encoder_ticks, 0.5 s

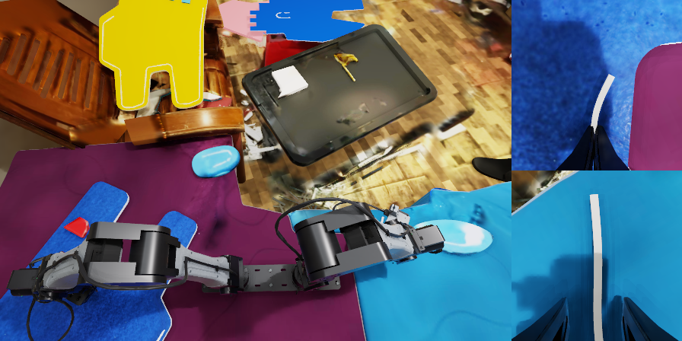R joints -79 81 33 -27 -19 -46, 101 -323 19, 36 -18 -92, -49 -87 -2, 41. L joints 92 113 74 -39 8 29, 4 497 26, 12 22 -97, 89 -46 1, 3. Camera -104 29 838, 48 1 -88, -2 -100 -2
1154,2969,2419,1746,1837,1524,41,3100,3337,2892,1610,2135,2377,3

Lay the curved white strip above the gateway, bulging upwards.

1155,2973,2406,1774,1835,1524,40,3100,3337,2892,1614,2135,2377,0
